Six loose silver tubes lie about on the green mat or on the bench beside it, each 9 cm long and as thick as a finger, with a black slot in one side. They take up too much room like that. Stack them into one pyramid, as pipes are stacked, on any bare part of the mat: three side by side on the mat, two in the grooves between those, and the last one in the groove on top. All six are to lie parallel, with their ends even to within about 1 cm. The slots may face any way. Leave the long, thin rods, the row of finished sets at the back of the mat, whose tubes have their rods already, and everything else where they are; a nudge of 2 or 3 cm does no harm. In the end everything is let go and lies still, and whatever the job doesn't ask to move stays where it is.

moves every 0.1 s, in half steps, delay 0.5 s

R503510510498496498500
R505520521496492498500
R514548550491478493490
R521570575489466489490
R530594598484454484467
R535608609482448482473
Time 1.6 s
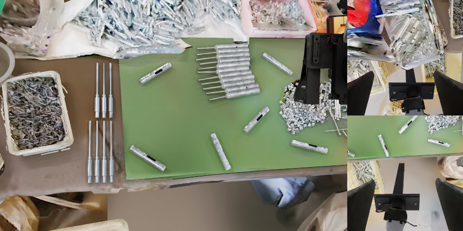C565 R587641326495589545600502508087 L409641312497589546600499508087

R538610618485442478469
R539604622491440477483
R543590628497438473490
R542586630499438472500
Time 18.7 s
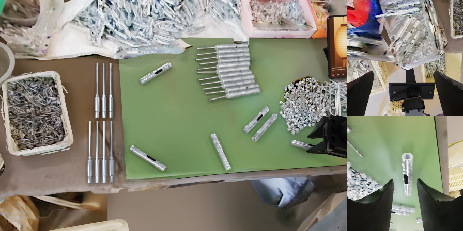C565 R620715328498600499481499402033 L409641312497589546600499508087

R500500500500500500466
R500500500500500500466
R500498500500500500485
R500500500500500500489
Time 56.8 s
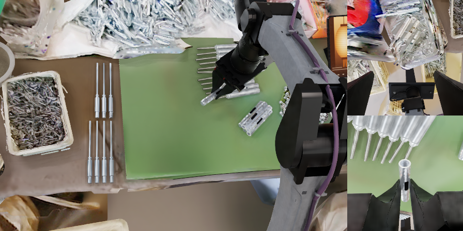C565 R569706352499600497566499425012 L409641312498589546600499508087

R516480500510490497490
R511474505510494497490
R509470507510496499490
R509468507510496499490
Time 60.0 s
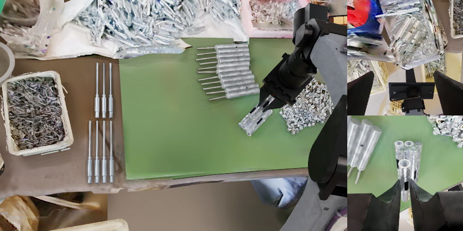C565 R589705349502600506574502433012 L409641312498589546600499508087

R499540478486500502490
R498536480488500502490
R500524486492500501490
R500510496
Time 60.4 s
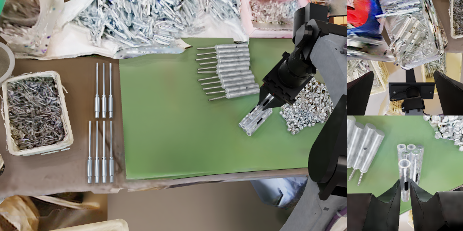C565 R589705349503600506574502433012 L409641312498589546600499508087

hold
hold
hold
R500500500500500500519
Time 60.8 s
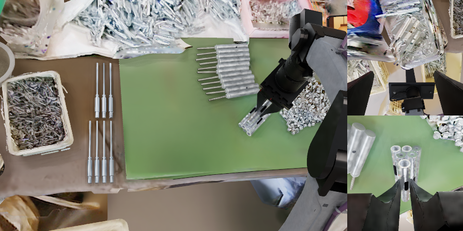C565 R588710346502600500574499433012 L409641312498589546600499508087

R500498500500500500519
R500498500500500500515
hold
hold
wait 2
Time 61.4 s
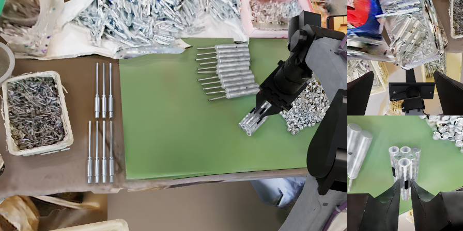C565 R588710346502600500574499433029 L409641312498589546600499508087

R501484506502500500500
R502466514504500500500
R502442516506500499513
R501420522508500499513
R503410529508500499539
R503402539512500499532
R504420551512500499531
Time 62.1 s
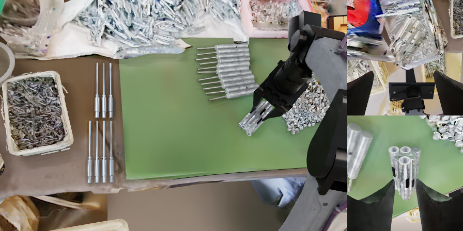C565 R589708346501600499574498433032 L409641312498589546600499508087

R504446551508500499514
R501478540504500500508
R501490528
R498490518
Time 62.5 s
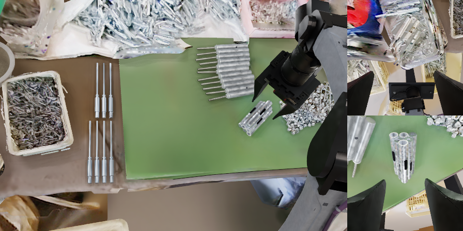C565 R589697348501600499574498433073 L409641312498589546600499508087

R498486514
R497486510
R497488508
R497490508
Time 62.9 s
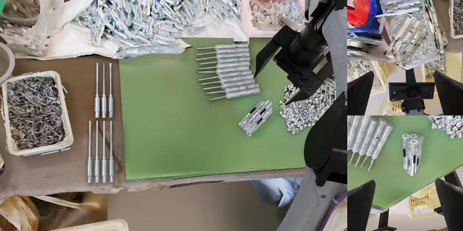C565 R590692354502600501574499433086 L409641312498589546600499508087

R497490508
R497490508
R498494504
R498498502
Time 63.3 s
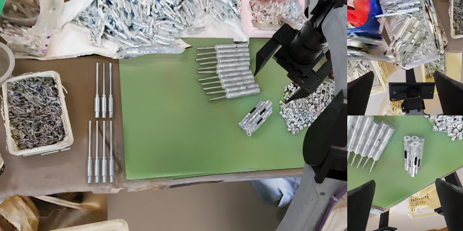C565 R590692355502600501574499433086 L409641312498589546600499508087

hold
hold
hold
hold
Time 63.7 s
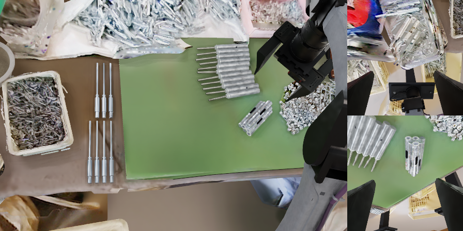C565 R590691355502600502574500433086 L409641312498589546600499508087

hold
hold
hold
hold
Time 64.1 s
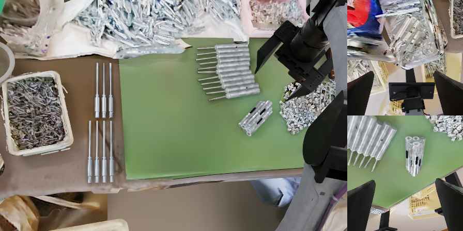C565 R590691355502600502574500433086 L409641312498589546600499508087

hold
hold
hold
hold
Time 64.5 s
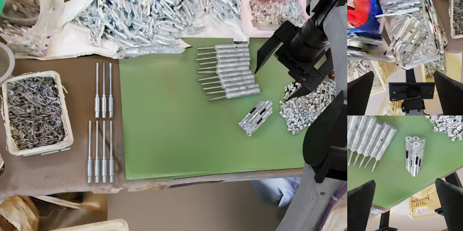C565 R590691355502600502574500433086 L409641312498589546600499508087

done
